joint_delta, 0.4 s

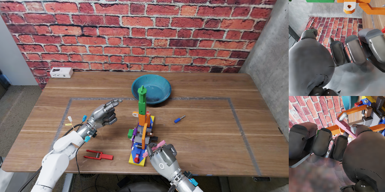R joints -79 -59 -41 -133 -125 -30 -1, 385 -41 164, 87 9 -49, -34 -61 -71, 10, tips -15 -146 243, -14 -164 243, -3 -137 150, 18 -140 143, 34 -151 127. L joints 63 30 2 -102 -52 16 -14, 547 136 261, 12 -87 47, 78 -21 -59, 34, tips -46 145 238, -46 187 238, -19 146 142, 0 150 131, 19 159 122. Camera 41 8 890, 66 1 -75, 2 -100 0

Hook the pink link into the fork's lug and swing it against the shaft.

R650585449560372619404490t500500500m500500500 L522536439570326694483499i500500500
